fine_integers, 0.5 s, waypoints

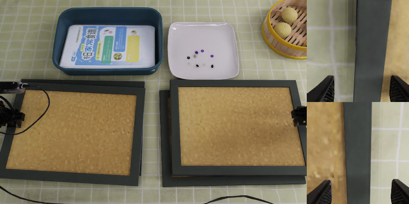R 319 -443 59, 6 1 -100, 2 -100 -1, 54. L 301 426 39, 10 -1 -100, 1 -100 1, 49. Camera 3 -7 866, 41 1 -91, 2 -100 0
31907,-44336,5870,-31296,-238,-980,5404,30055,42608,3933,31310,94,1519,4928

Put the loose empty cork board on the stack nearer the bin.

31727,-44122,4396,-31182,-364,-988,5438,30056,42608,3933,31312,109,1530,5014
